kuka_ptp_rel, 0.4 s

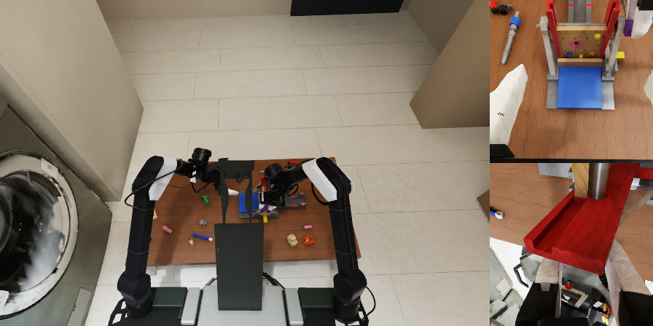R joints 33 109 -72 20 5 29, 319 -92 414, -2 37 -93, -1 -93 -37, 33. L joints -24 113 -82 5 -44 60, 398 30 495, 0 -89 -46, -100 0 0, 100. Camera -175 -26 1455, 57 1 -82, 0 -100 -2

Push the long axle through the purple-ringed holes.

R: PTP_REL {A1 0.28, A2 -0.27, A3 -0.30, A4 0.39, A5 -0.53, A6 0.19}
R: GRIP(47.2)
L: GRIP(101.0)
